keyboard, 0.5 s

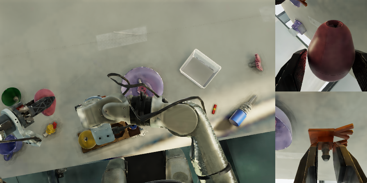R -107 707 121, -7 96 28, -96 1 -29, 19. L -248 683 125, 58 52 62, -70 71 6, 54. Camera 822, 0 98 22, 100 0 0

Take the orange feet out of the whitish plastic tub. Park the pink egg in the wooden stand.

R> d9 f59 w3 q2 x19 L> w1 x41
